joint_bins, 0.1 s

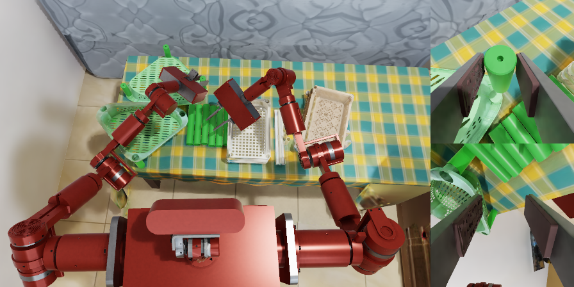R joints 158 -97 -104 -36 52 100 69, 452 -23 158, -17 63 -76, -75 -58 -32, 39. L joints -131 -106 134 -63 -14 58 -7, 633 17 153, 53 -48 -70, -66 -75 1, 28. Camera -23 -34 1256, 34 0 -94, -2 -100 -1

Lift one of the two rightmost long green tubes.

135 119 111 121 118 137 120 100 127 128 128 134 127 122 129 46
